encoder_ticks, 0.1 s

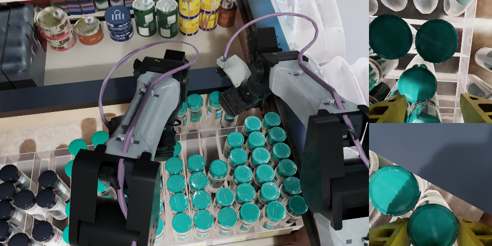R joints 0 141 113 -42 -12 -28, 551 -148 115, 34 21 -92, 50 -87 -1, 41. L joints -19 139 119 -73 -13 -114, 446 70 141, 3 23 -97, 100 8 5, 51. Camera 106 43 801, 50 -7 -86, -14 -99 0
2042,3647,3332,1571,1913,1731,41,1835,3626,3402,1216,1896,752,51

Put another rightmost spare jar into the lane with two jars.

2040,3630,3369,1514,1911,1723,28,1835,3605,3436,1152,1888,822,50
